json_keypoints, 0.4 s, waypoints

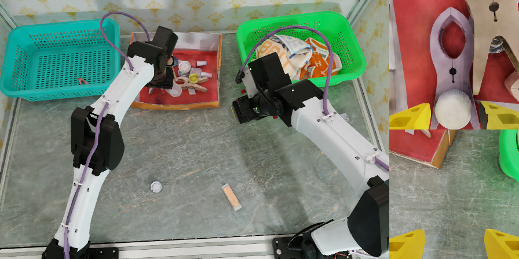R 364 -164 150, 42 15 -89, 35 -94 1, 52. L 523 97 45, 33 8 -94, -8 -99 -11, 42. Camera 1 -2 858, 39 -1 -92, -6 -100 -1
{"right": {"points": [313.4, -182.5, 257.7, 351.3, -130.4, 150.3, 376.7, -197.6, 150.7]}, "left": {"points": [484.2, 86.6, 158.3, 520.8, 65.9, 41.7, 525.7, 127.2, 48.8]}}

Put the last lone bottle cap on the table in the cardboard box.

{"right": {"points": [314.5, -182.5, 257.0, 352.5, -129.8, 149.9, 378.1, -197.1, 150.0]}, "left": {"points": [475.0, 87.3, 207.8, 516.4, 64.0, 93.3, 522.5, 125.8, 100.0]}}
